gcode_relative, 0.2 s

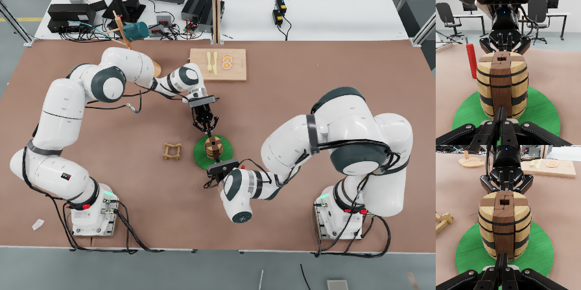R 163 -8 65, 81 26 -53, 31 -95 1, 3. L 290 30 63, -88 -28 -37, -30 95 0, 4. Camera -281 -27 1123, 44 2 -90, 2 -100 -1

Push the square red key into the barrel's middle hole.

T1 G91 G1 X0.3 Y-0.1 Z-0.3 A0.0 B0.0 C0.0 S3.7
T2 G91 G1 X0.2 Y-0.4 Z0.2 A0.0 B0.0 C0.0 S4.4
